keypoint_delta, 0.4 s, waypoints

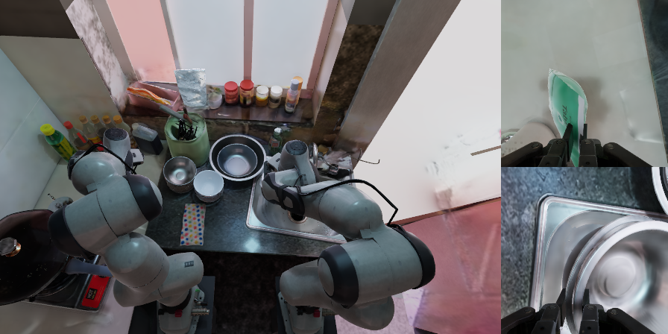R 162 1044 539, 0 100 5, 1 -5 100, 20. L -539 1058 586, -30 95 -3, 92 28 -28, 11. Camera 1225, 2 84 54, 100 -3 0

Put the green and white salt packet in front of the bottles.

R522552489500498520500500481 L480509525476493505497497499
